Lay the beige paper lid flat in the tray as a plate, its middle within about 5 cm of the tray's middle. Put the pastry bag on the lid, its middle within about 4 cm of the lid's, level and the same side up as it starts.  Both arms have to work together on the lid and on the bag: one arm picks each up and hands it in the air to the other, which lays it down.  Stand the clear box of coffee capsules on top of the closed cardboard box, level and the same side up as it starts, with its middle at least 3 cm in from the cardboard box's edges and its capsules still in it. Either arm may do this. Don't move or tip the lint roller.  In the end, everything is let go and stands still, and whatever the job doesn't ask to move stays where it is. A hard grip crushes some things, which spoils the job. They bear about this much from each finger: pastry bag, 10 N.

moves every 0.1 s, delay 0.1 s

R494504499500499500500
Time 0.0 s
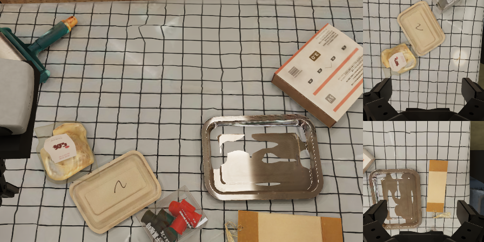C567 R572622285500600499498499400085e573539166 L445620286502600501504501400085e447539165

R488507499500497501500
R477514498500495502500
R472517498500494502500
R477515498500495501500
R477514499500495501500
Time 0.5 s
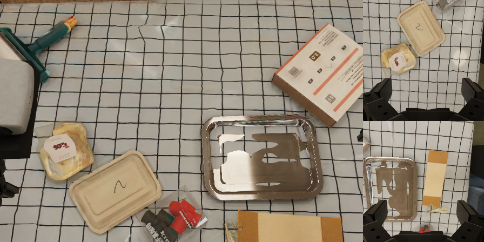C567 R561629283498600499507499400085e574538167 L445620286502600501504501400085e447539165

R474515498499495502500
R468519498499494502500
R469520499500494502500
R471518498500494502500
R471518497499493502500
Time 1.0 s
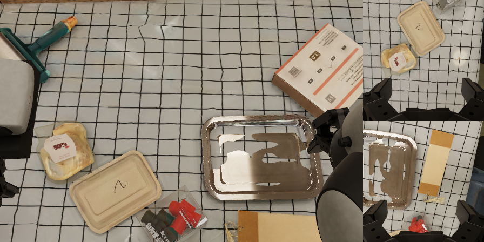C567 R548636282496600497517498401085e576537171 L445620286502600501504501400085e447539165

R470518498499493502500
R469519499500494503500
R470519498500494503500
R470519497500494502500
R470518498499493502500
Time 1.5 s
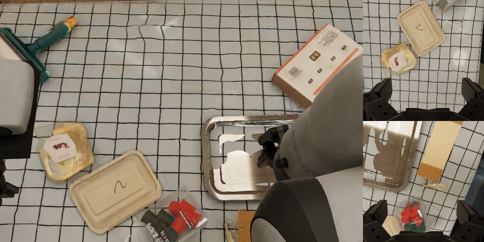C567 R531647279493600495530497405085e576533181 L445620286502600501504501400085e447539165

R469518498499493502500
R470517499499494502500
R470518499500494502500
R469518498500494503500
R469519498500494503500
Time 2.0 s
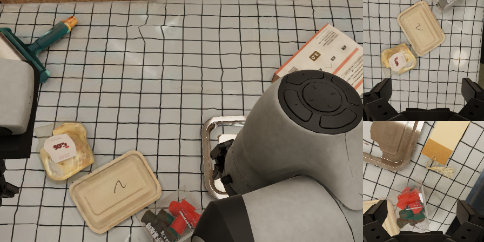C567 R516656277490599493542498409085e571531193 L445620286502600501504501400085e447539165

R470518498499493502500
R471517498499494502500
R482510500500497501500
R486508500500497501500
R486508499500496501500
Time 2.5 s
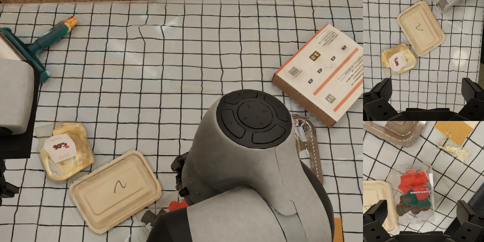C567 R504663276489599491550498414085e566530204 L445620286502600501504501400085e447539165

R482510499499497501500
R486509500500498501500
R490505501500498501500
R492504500
R493504500499499501500
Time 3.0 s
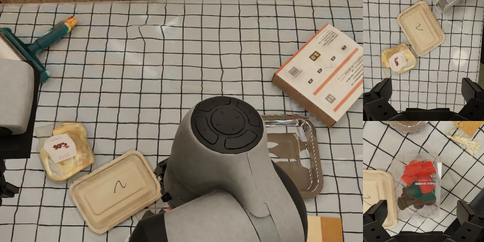C567 R498667275488599490554498416085e562531209 L445620286502600501504501400085e447539165

R494504500
R493504500500498501500
R492504500
R493504500
R497502501
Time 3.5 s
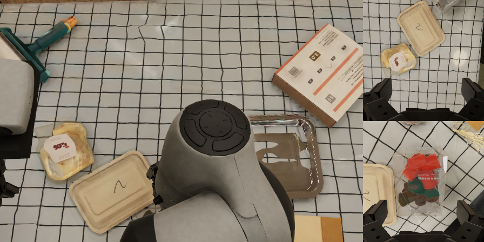C567 R495669275487599489556498417085e561531212 L445620286502600501504501400085e447539165

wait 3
R499502501
R499505501
R500511501
R499515501
R499519500
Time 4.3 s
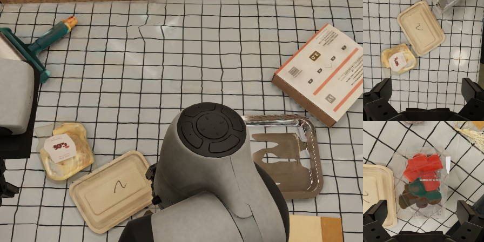C567 R495672275487599489556498417085e559532215 L445620286502600501504501400085e447539165

R499520500
R500521500
R500519501
R499515500
R498511500
